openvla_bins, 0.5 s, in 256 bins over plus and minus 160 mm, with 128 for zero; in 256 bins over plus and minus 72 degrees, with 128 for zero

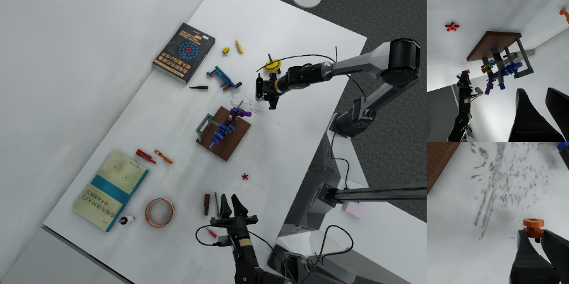R 211 -196 919, -26 4 96, 2 -100 5, 23. L 48 178 674, -19 -71 67, -94 -7 -34, 29. Camera 876, 0 -26 -97

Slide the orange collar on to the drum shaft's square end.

103 122 92 129 118 76 33 128 128 128 128 128 128 79
